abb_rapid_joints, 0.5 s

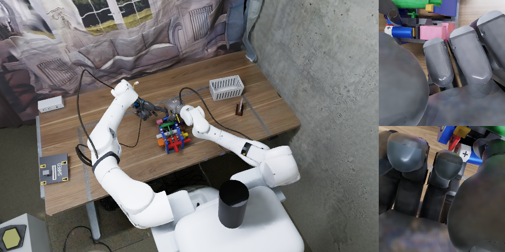R joints -30 -20 -47 -102 -63 -40 48, 599 6 110, 5 20 -98, -97 24 0, 13, tips -45 -154 229, -44 -176 229, -8 -128 156, 13 -124 144, 20 -139 139. L joints -20 26 78 -63 -23 53 -52, 597 55 158, -58 -58 -56, 46 33 -82, 92, tips -70 123 226, -70 230 222, -16 144 139, 0 148 130, 17 150 127. Camera -195 170 1238, 52 -19 -83, -34 -94 0
T_ROB_R: MoveAbsJ [-29.9,-20.3,-46.8,-102.3,-63.0,-40.1,48.3], vmax, fine, tool0;
T_ROB_R: g_MoveTo 12.9;
T_ROB_R: Set_thumb [-44.9,-154.2,228.7];
T_ROB_R: Set_index [-43.9,-176.0,228.6];
T_ROB_R: Set_middle [-8.1,-128.0,156.1];
T_ROB_R: Set_ring [12.7,-124.2,144.1];
T_ROB_R: Set_little [20.2,-139.3,139.1];
T_ROB_L: MoveAbsJ [-19.7,26.4,78.3,-63.4,-22.5,52.7,-51.8], vmax, fine, tool0;
T_ROB_L: g_MoveTo 92.5;
T_ROB_L: Set_thumb [-69.9,122.8,226.0];
T_ROB_L: Set_index [-69.7,230.0,222.1];
T_ROB_L: Set_middle [-16.4,143.7,138.7];
T_ROB_L: Set_ring [0.4,147.9,129.7];
T_ROB_L: Set_little [17.3,150.3,126.5];

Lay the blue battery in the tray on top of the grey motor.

T_ROB_R: MoveAbsJ [-33.6,-20.8,-42.5,-102.7,-57.1,-36.7,42.9], vmax, fine, tool0;
T_ROB_R: g_MoveTo 0.0;
T_ROB_R: Set_thumb [-45.0,-153.9,228.9];
T_ROB_R: Set_index [-43.9,-176.1,228.7];
T_ROB_R: Set_middle [-8.1,-128.0,155.9];
T_ROB_L: g_MoveTo 95.0;
T_ROB_L: Set_thumb [-69.8,123.0,226.0];
T_ROB_L: Set_index [-69.5,229.7,222.2];
T_ROB_L: Set_ring [0.4,147.9,129.8];
T_ROB_L: Set_little [17.3,150.3,126.6];
